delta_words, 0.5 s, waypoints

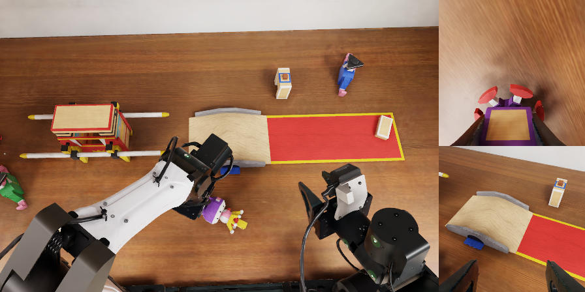R 184 578 151, -37 43 82, 91 0 42, 51. L -56 746 151, -1 100 0, 45 0 89, 31. Camera 793, 0 93 36, 100 0 0

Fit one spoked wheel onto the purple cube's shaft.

R right 0 tipaway 0 open 1 L down 16 near 2 tipnear 1 close 31
